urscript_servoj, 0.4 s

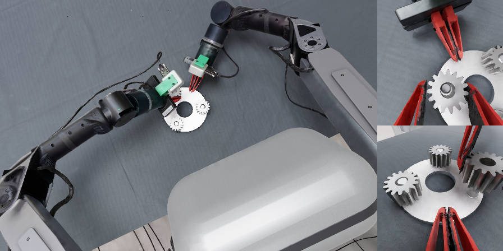R joints 11 167 -137 49 -82 -115, 400 -68 16, -55 72 -43, 79 61 1, 0. L joints -13 153 -75 28 44 1, 407 -9 51, 10 -64 -77, -99 -16 1, 42. Camera 201 46 900, 12 -6 -99, -44 -90 0
servoj([0.1884, 2.9094, -2.3898, 0.8554, -1.4258, -2.0089]) # right
rq_move(255) # right
servoj([-0.2272, 2.6701, -1.3148, 0.4822, 0.7645, 0.0199]) # left
rq_move(145) # left

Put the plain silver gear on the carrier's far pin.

servoj([0.1817, 2.9052, -2.3760, 0.8418, -1.4133, -1.9994]) # right
servoj([-0.1981, 2.6779, -1.3464, 0.4826, 0.7478, 0.0583]) # left
rq_move(182) # left
